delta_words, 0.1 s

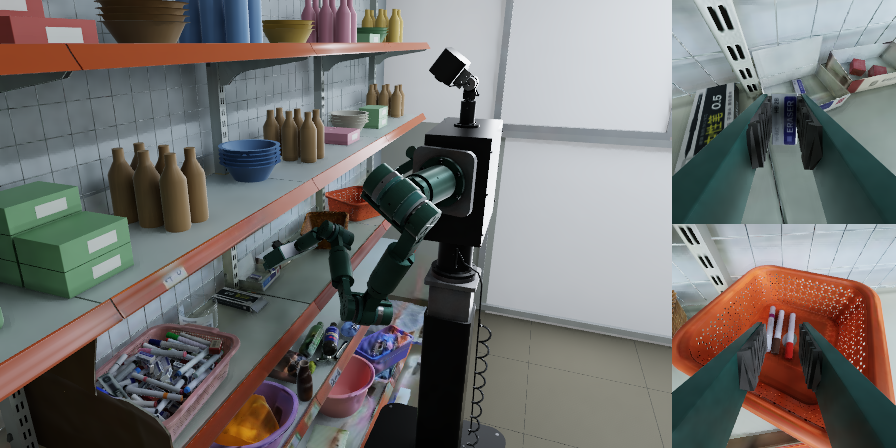R 160 646 2246, -72 58 39, 48 1 88, 28. L -215 681 1479, -63 60 50, 63 2 77, 20. Camera 779, 0 34 94, 100 0 0

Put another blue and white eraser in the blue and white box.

R right 0 tipaway 0 open 1 L left 1 down 1 away 7 ccw 1 close 20
